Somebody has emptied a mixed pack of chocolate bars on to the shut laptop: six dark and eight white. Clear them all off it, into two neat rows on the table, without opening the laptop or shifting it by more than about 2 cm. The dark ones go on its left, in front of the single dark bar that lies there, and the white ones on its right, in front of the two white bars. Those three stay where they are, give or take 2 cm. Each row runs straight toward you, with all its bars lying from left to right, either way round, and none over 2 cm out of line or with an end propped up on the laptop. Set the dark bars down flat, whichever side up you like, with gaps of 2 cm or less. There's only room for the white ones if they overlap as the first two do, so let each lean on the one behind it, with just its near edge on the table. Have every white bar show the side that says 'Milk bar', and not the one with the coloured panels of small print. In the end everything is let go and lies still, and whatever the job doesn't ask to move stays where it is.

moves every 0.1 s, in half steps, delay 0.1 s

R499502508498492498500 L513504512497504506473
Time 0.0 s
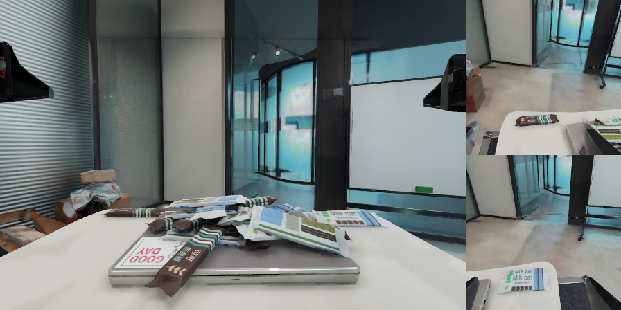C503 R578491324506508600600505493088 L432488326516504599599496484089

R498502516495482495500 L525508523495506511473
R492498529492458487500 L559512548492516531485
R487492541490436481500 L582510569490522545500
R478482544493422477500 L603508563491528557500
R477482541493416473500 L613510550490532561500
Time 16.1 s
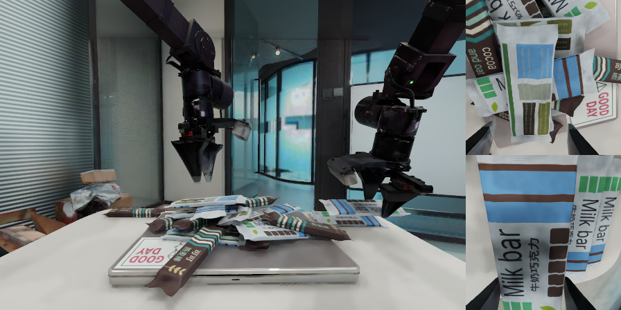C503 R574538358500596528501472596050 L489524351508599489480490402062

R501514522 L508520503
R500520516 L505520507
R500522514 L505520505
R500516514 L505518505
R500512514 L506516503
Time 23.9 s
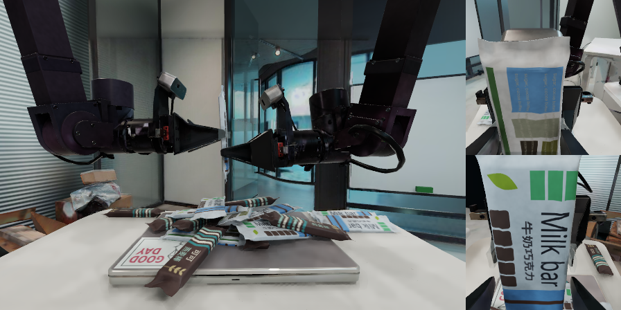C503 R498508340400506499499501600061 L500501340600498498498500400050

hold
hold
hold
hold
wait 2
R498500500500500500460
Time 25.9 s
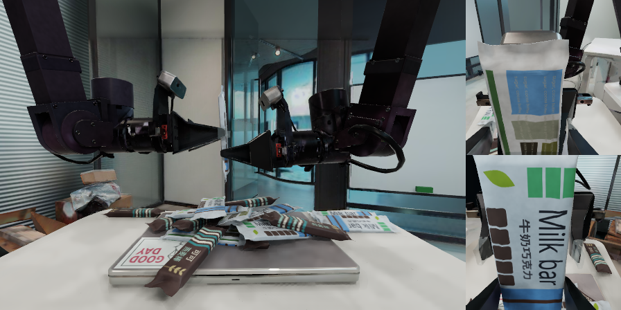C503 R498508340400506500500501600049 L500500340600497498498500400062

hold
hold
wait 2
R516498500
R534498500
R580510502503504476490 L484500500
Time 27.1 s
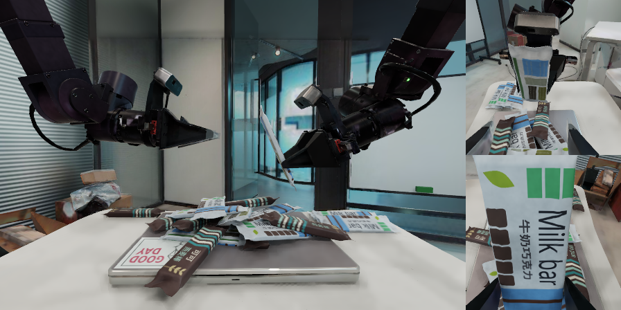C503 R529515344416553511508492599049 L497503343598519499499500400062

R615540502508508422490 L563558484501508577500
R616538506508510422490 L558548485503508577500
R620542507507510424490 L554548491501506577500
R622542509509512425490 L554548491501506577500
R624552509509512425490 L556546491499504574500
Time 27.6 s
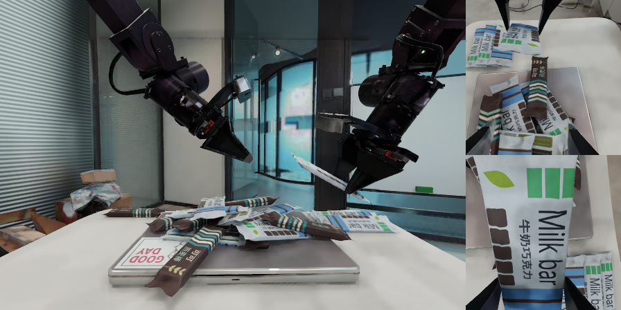C503 R559527346470593523506478597049 L515514343565575495492500400062

R624560511509512427490 L556544489499504574500
R590552509506508448490 L538534489497502556500
R558540505504506466490 L520526488497500540500
R524520503504502486490 L503512494496498520500
R510506501501500494490 L495502495497498508500
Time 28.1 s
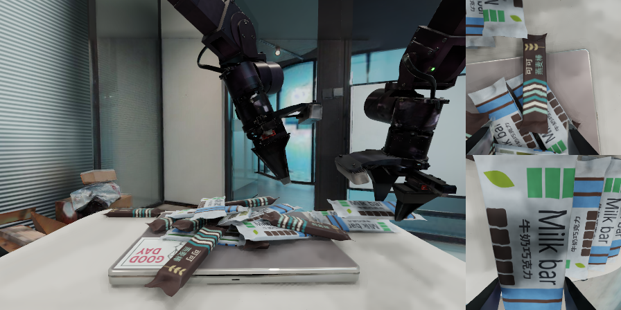C503 R574536348501596528503472596049 L524521342537593495490498401062

L495496493
L497496496
L497496496
L497496496
L499496496
L500496498
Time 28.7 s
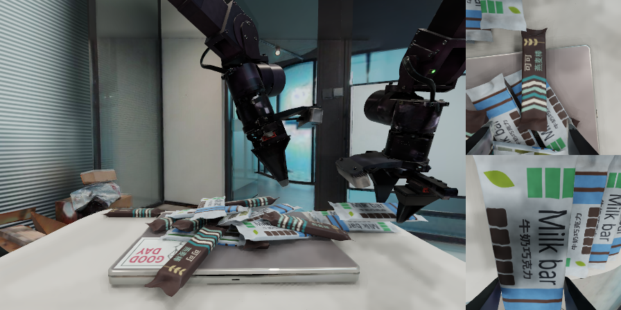C503 R574536348502596528502472596049 L523521341536593494490497401062

L500496498
L500496500
L502496500
hold
hold
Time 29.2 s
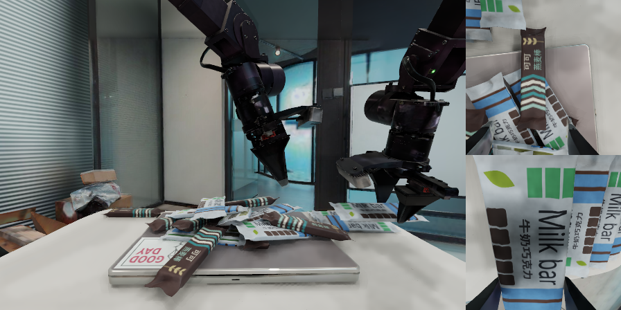C503 R574536348502596527502473596049 L523521341536593494490497401062

R501516524 L518520498499500508480
R500532548 L532544498500500516480
R500524536 L521546493500500516489
R499528522502502500490 L509550491498498518500
R500536516 L512542501500498516500
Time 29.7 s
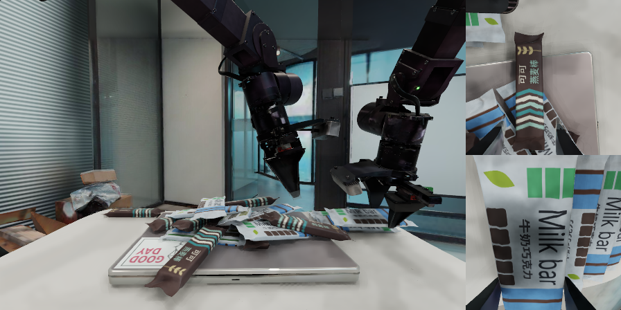C503 R575543354502596526502474596049 L529527341529596493491496401043

R500540514 L510548503502498518500
R501520512 L503536494500500514500
R501504510 L501530494501500510500
R499498506 L500528502501498506500
L500532500501498506500
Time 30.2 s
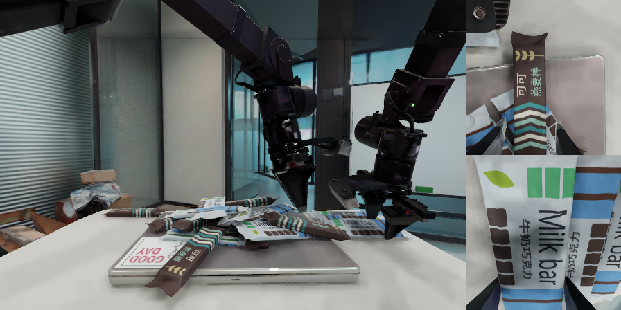C503 R575547355502596526502474596049 L530533340522597493491495400043

L502528500
L504526500501500506500
L502526500
L498526498499500506500
L498522498
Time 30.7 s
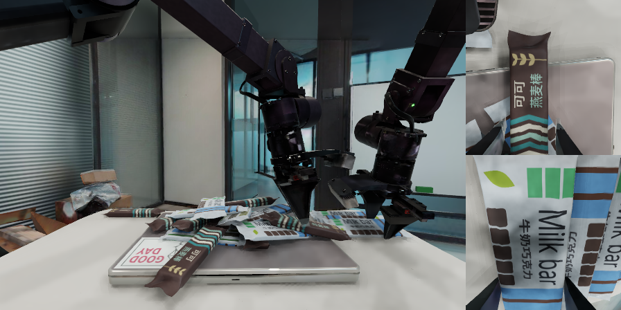C503 R575547356502596527502473596049 L531537340520598493492495400043

L498518500
L500512500
L500510500
L498510500
L498510500
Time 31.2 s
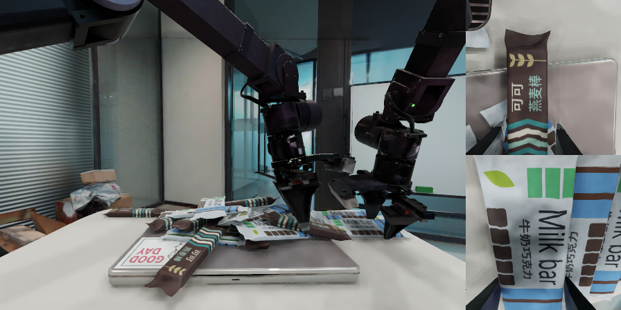C503 R575547355502596527503473596049 L531538340520598493492495400043

L498510500
L498510500
L498506500
hold
hold
hold
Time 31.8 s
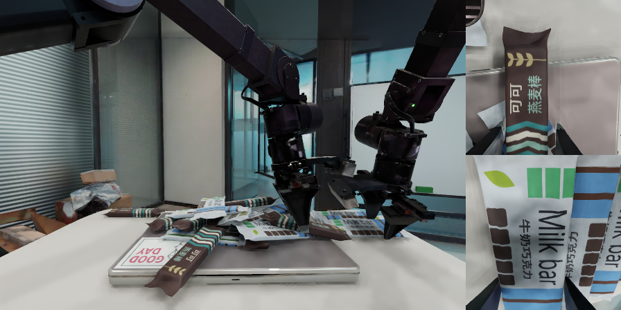C503 R575547355502596527503473596049 L531540340519598493492495400043

hold
R500500500500500500514 L500500500500500500460
R500500500500500500508 L500500500500500500460
R500500500500500500505 L500500500500500500468
L500500500500500500468
L500500500500500500468
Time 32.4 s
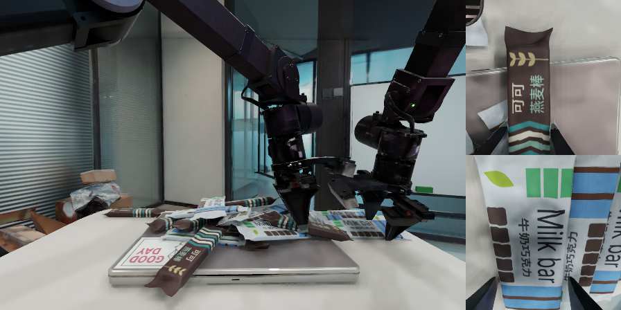C503 R575547355502596527503473596057 L531540340519598493492495400034

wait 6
L500482498
L499466496
L479444491
L463426487500498496490
R500484496 L433414504503498492490
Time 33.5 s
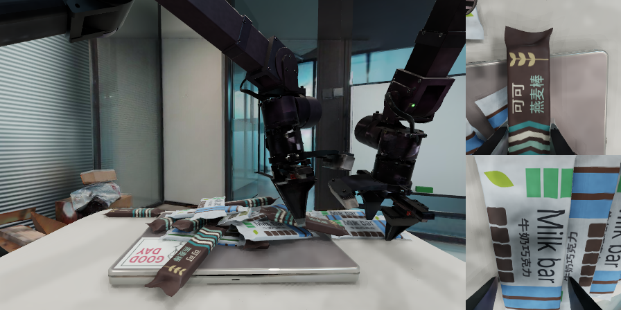C503 R575546355502596527503473596057 L526531337518598493493494400034

R501470490 L413416521501498488490
R474442483498514504500 L391438549501498488490
R449424475493530505500 L383458564501500488490
R410430477491548509500 L377482561501502488490
R392446480491560509500 L374492555501504488490
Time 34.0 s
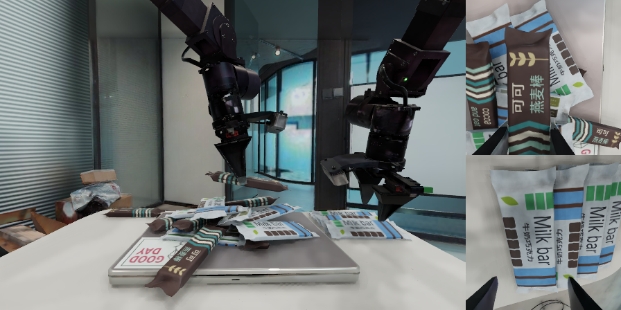C503 R565533353504597525518474595057 L500521348524597494497494400034

R382462479489570511500 L376498553502504486490
R383466483489576511500 L376502553502504486490
R387470484487578510500 L377504549502504486490
R387470482487578508500 L376504543502504486490
R387470482487580508500 L376506539502504486490
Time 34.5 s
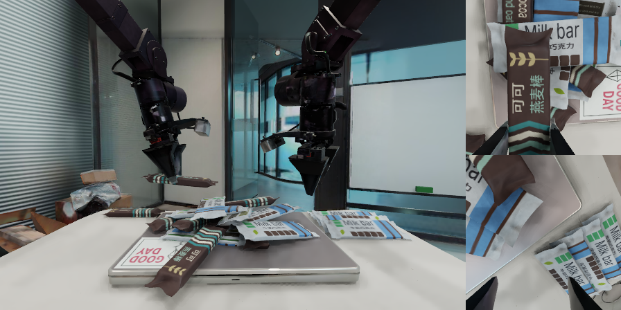C503 R532523351507599514570485570057 L464524362532595494499495400034

R385472482487580508500 L378510537502504486490
R383474483487578508500 L385528534501506488490
R381476481487574508500 L391540533499506488490
R384488479487568508500 L427536521499504490490
R386498480487562506500 L463526509501504492490
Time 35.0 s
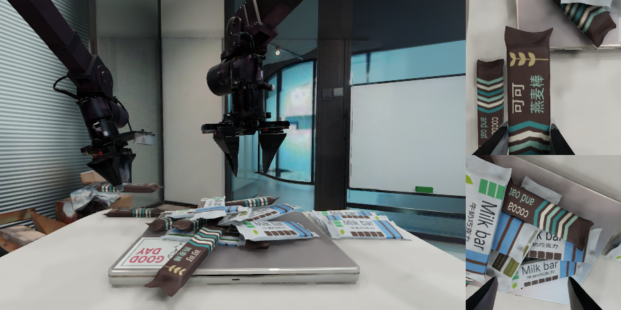C503 R504517350504600505596494527057 L438531369536593495500495400034

R422512482490546503500 L496508503501506492490
R456520482492530501500 L503500504501504494490
R487512492496516500500 L506496501
R498504500500506500500 L506494499
L504494499
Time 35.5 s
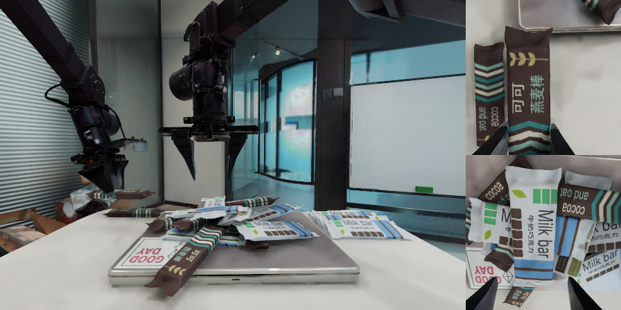C503 R492520347503600500600497506057 L438533370537593495497495400034

L504496497
R500496502 L504498499
R502496502
R502496502
hold
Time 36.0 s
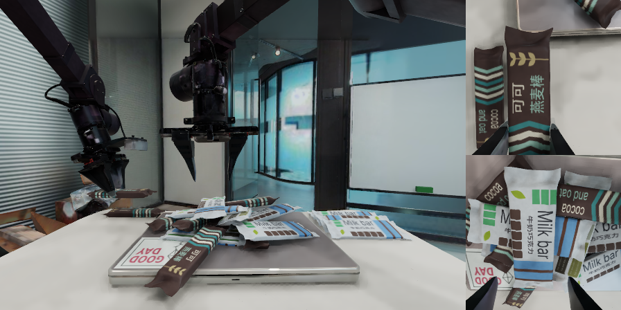C503 R492520347503600500600497506057 L438532370539592494497495400034

hold
R497520492495500493506 L497524508
R494538483491500491506 L494542513
R495550477487500488500 L492548517
R496534481491500493500 L494526513
R499526490495502495500 L499520510
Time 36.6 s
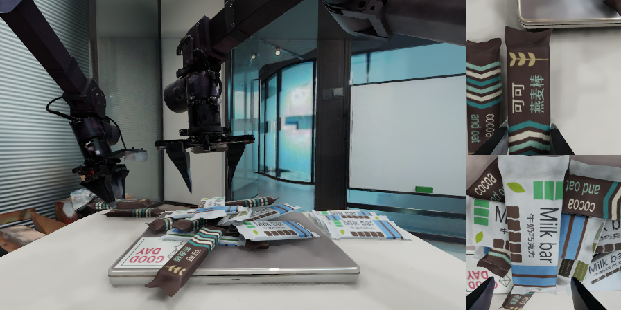C503 R492526345509600495599492506062 L437540372539592493497494400034

R500526496 L503522506
R500532496496500498500 L503526504
R500530496 L504524500
R500526496496500498500 L504520500
R500524496 L504518500
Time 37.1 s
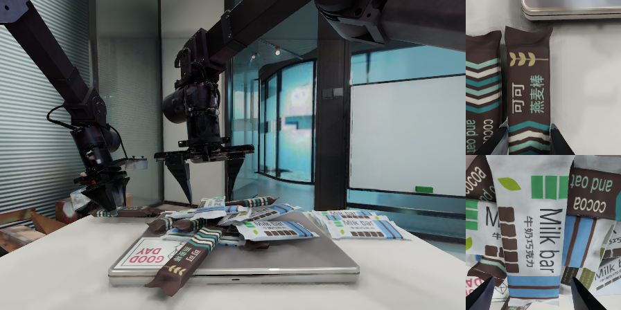C503 R492531344510599494599490506062 L438545372539592494497495400034

R500522496496500498500 L504516500
R502522498 L504518500
R502518496 L504514500
R500512498 L502508500
R500508498
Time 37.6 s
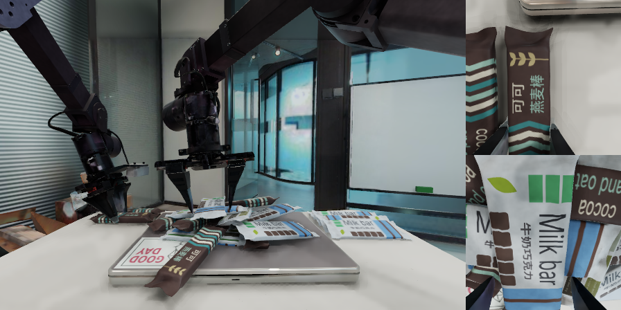C503 R492533344511599493599489506062 L438547372539592494496495400034

R500506498
R500508498
R500506498
R500506498
R500504498
hold
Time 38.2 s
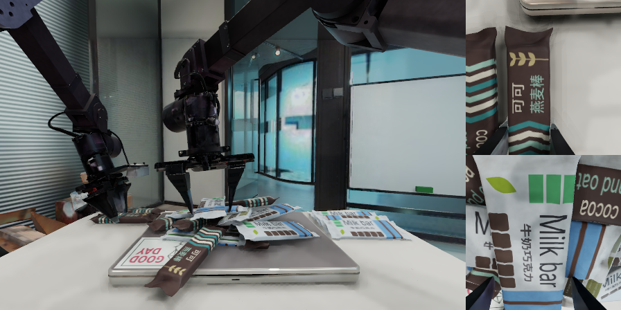C503 R492534344511599493599489506062 L438547373539592494496495400034

hold
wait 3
R500500500498500500460 L500500500500500500514
R500500500498500500460 L500500500502500500506
R500500500500500500460
R500500498500500500460
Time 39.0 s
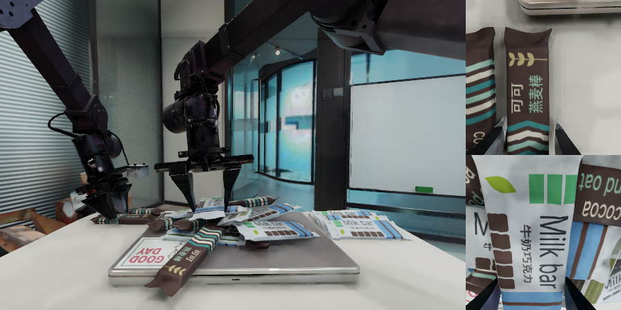C503 R492534344511599492599490505049 L438548372539592494497495400040

R500500500500500500460 L500496504
L500496502
L500496502
hold
hold
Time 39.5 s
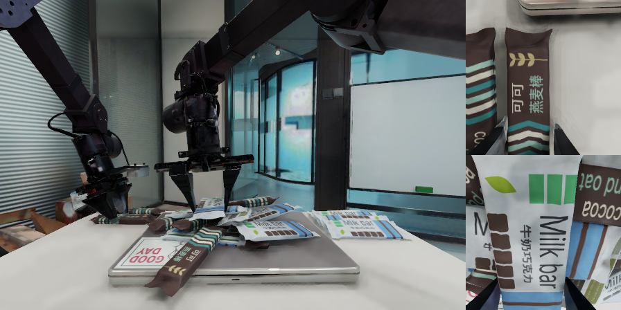C503 R492534344511599492599490505049 L438548372539592495497496400040

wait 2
R500482500 L492484501
R498464500 L486470500
R522432501502484498490 L510438497
R547408498504466497490 L533416492498502498500
R593420499509450495490 L582424486
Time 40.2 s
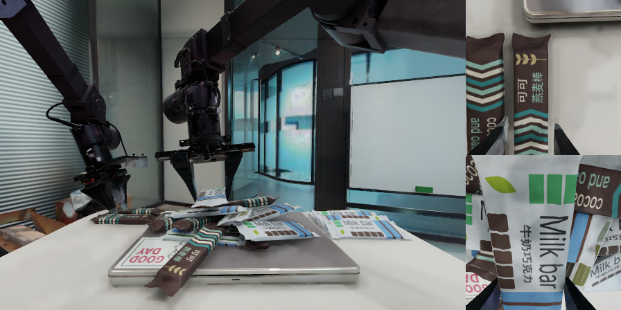C503 R495525343513599492598488514049 L440538373539592496496497400040

R627444504512440498490 L618442478497504496500
R642472510514432498490 L636458475495502495500
R637482515516426498490 L634460474495500495500
R631486512516422498490 L629460480497500496500
R632488510516420498490 L631458482
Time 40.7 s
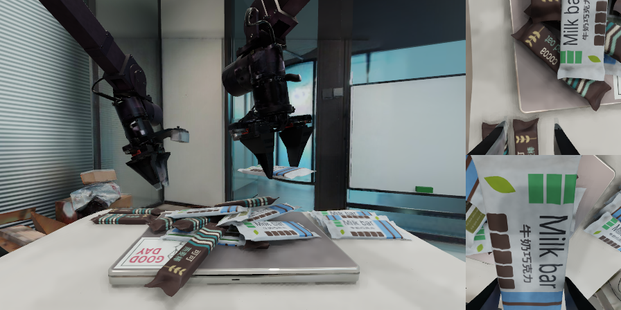C503 R533516340516599506575484564050 L473525367541591493492496400040

R634496511516420498490 L631462480499500496500
R636500511517420496490 L631468480
R629518512515422496490 L628486480494498497500
R624534509514424498490 L624498479494498499500
R594568510512428498490 L587514485
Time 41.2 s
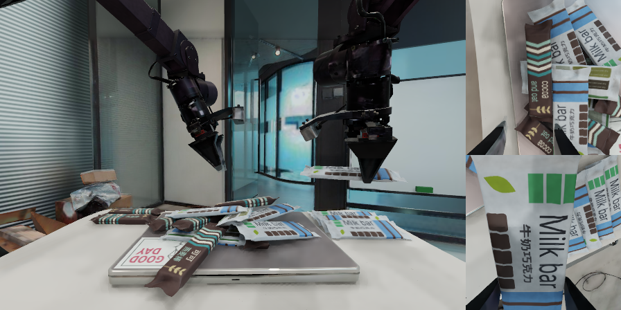C503 R564520339510598519535478591050 L503518364544590492490496401040

R569592513514432498490 L550526490
R532578516512450499490 L516522502
R516550520512468501490 L501514510
R500518520510482501490 L499506508
R499506512506492503490 L499506506
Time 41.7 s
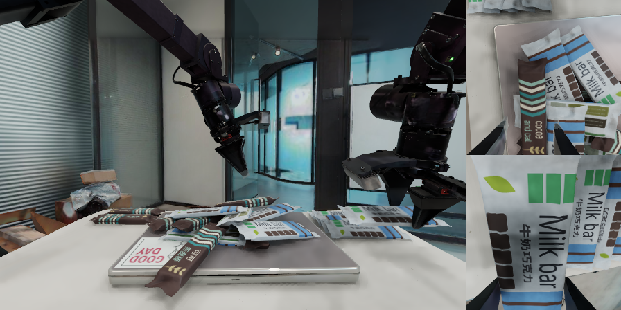C503 R574536339504597526504474596049 L509521362543590491491494401040

R497500508 L499506506
R495500505 L499506506
R495500505 L500506504
R495500505 L500504504
R498500504
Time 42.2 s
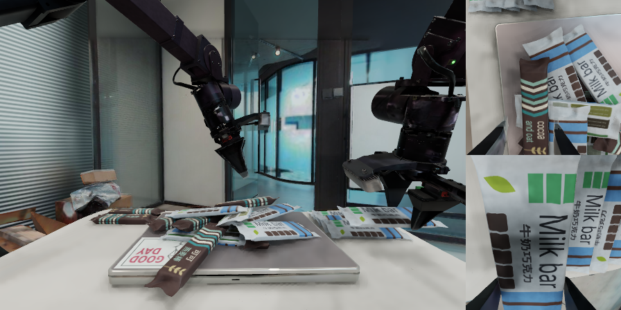C503 R574536340503596527503473596049 L509521362543590491491495401040

hold
hold
hold
R501516520 L475518503497502512500
R501530542 L451536506491504523500
R501522540504500499490 L454534500491504521500
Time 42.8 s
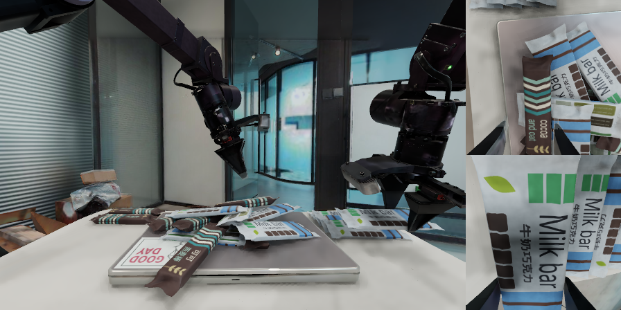C503 R574539343502597526503474597049 L507524364538592490491493401040

R501526528 L452536496491502523500
R502536518 L460532497491504523500
R502540516 L460536495491504525500
R503520510 L473536491492504519500
R503504506 L489528491495502511500
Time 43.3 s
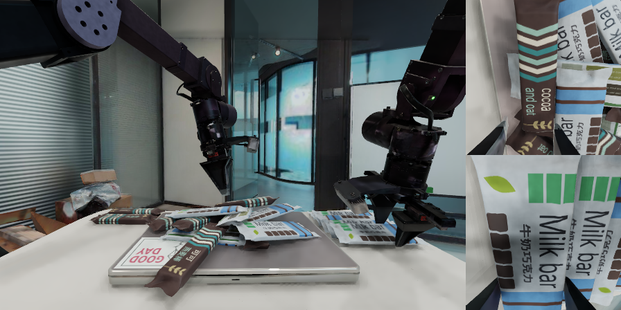C503 R574547347502596527502473596049 L497533364521596484492485401040

R501498504 L499524490495502507500
L503518490497502506500
L501516490497502506500
L501516492
L499518492497502506500
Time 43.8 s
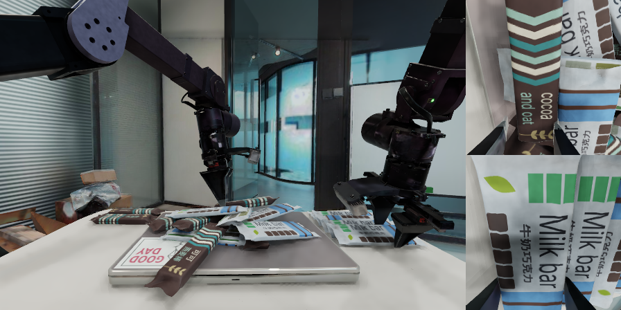C503 R574547348502596528502472596049 L498537363518597482492484402040

L499516492497502506500
L499518492497500506500
L499514494
L499504496
L499500496
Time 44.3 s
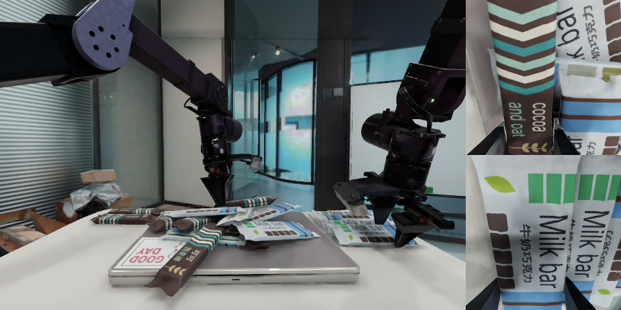C503 R574547348503596528502472596049 L498539363516597482492483402040

L501500494
L501500494
L499500496
L499500496
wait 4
R502500500500500500514 L500500498500502500461
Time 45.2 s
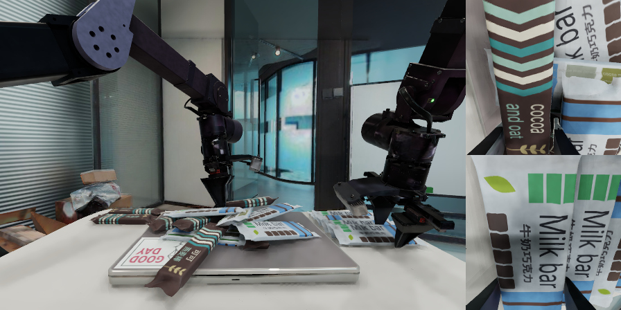C503 R574547348503596528502472596049 L498540362515597481492482402040

R500500502500500500508 L500498500500502500461
R500500500500500500505 L500498500500500500468
L500498500500500500467
L502500500500500500467
hold
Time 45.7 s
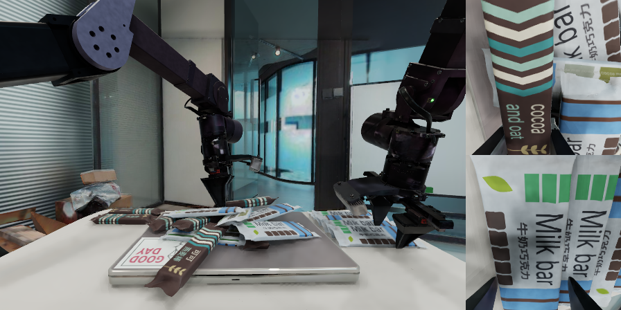C503 R574547348503596528502471596057 L498539362515597481492482402034

hold
hold
hold
R499486494
R499470490
R475442487496502501500 L498484502
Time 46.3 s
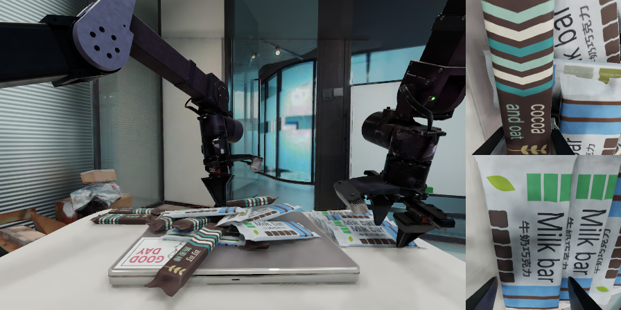C503 R574544347503596529502471596057 L498540362515597481492482402034

R450424482490502503500 L496468503
R410432491485502506500 L475438505502500500490
R392452495481504506500 L455418504503498504490
R379468497479506507500 L413434499507498507490
R381472497477508507500 L383460498509498507490
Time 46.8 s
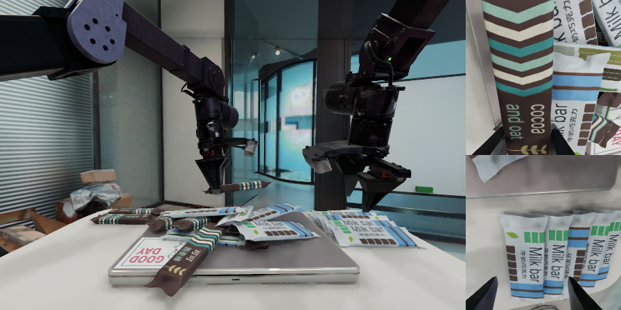C503 R550529348499598519503481598057 L487527361512598482494483402034

R381472499477508507500 L369490502513498508490
R379472499477508507500 L370504506515498506490
R379474499475506507500 L374508505517500506490
R379474499475506507500 L377508503517502506490
R379476499477506507500 L375512503515502508490
